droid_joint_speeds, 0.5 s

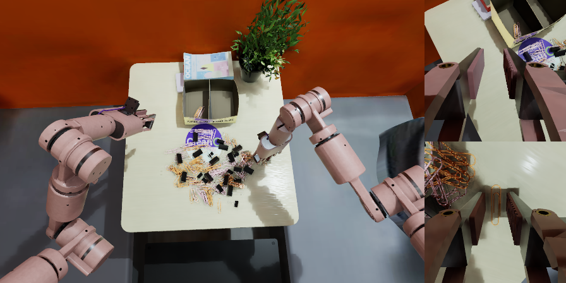R joints -30 89 69 -45 27 99 5, 472 -170 15, -1 0 -100, 42 -91 0, 22. L joints -136 -110 106 -103 1 113 -12, 545 173 209, 48 -27 -83, -48 -88 1, 20. Camera 207 23 943, 33 -3 -94, -3 -100 2

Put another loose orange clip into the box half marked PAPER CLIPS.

[-0.01, -0.01, 0.01, -0.03, 0.00, 0.00, 0.03, 0.81, 0.00, 0.00, 0.00, 0.00, 0.00, 0.00, 0.00, 0.73]
